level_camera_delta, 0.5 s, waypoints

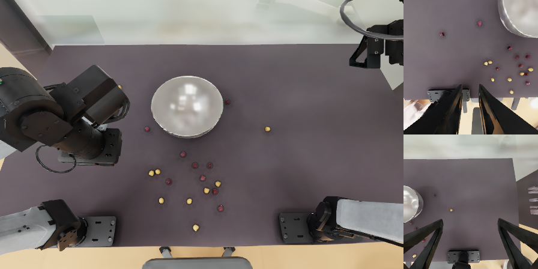R 349 306 318, -1 88 47, 100 0 2, 98. L -202 449 174, -2 99 15, 100 2 -1, 30. Camera 617, 1 89 45, 100 -1 0

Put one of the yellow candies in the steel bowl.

R500500500 L596606431482493499501
